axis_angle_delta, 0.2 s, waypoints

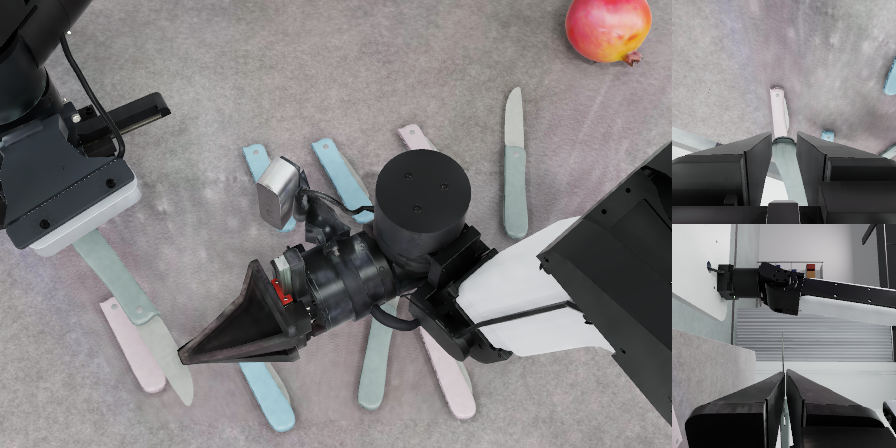R 173 69 130, -44 90 -2, -1 2 100, 2. L 269 158 140, -13 -8 -99, 45 -89 1, 18. Camera 2 -15 723, 41 -2 -91, -1 -100 2

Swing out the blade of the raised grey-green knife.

right position: -0.2 0.2 -0.1; rotation: -0.17 0.23 0.96 2.1; gripper: 0.0
left position: -0.4 0.1 -0.1; rotation: 0.03 0.52 -0.85 1.9; gripper: 0.0
